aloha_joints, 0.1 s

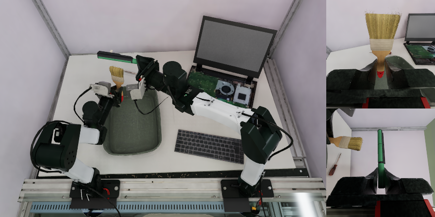R joints 48 101 79 22 -9 -89, 386 111 350, 55 84 1, 0 -1 100, 18. L joints -7 89 21 74 11 -2, 396 223 173, 95 -31 10, -31 -95 2, 24. Camera -181 -3 958, 51 3 -86, 0 -100 -3
[-0.128, 1.560, 0.359, 1.287, 0.190, -0.029, 0.28, 0.833, 1.770, 1.386, 0.388, -0.151, -1.556, 0.21]

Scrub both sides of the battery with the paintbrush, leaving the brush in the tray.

[-0.141, 1.534, 0.383, 1.351, 0.202, -0.032, 0.00, 0.833, 1.771, 1.386, 0.388, -0.151, -1.556, 0.00]
